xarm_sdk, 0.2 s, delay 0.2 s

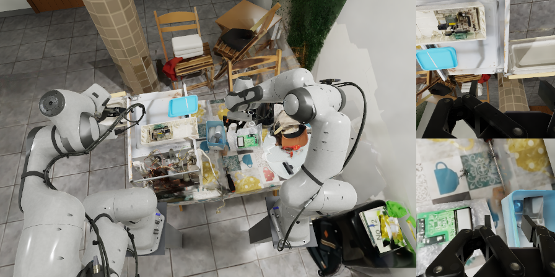R 487 -124 176, -35 15 -92, 15 98 11, 51. L 352 407 593, 49 -2 -87, -1 100 -3, 88. Camera -174 32 1330, 47 -1 -88, -5 -100 -2
right.set_servo_cartesian([487.5, -124.0, 176.1, 173.5, -21.5, 173.7])
right.set_gripper_position(487)
left.set_servo_cartesian([352.2, 407.1, 592.6, -177.8, 29.6, -178.1])
left.set_gripper_position(844)

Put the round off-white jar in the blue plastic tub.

right.set_servo_cartesian([460.8, -203.1, 177.0, 175.4, -18.8, 171.3])
right.set_gripper_position(485)
left.set_gripper_position(850)
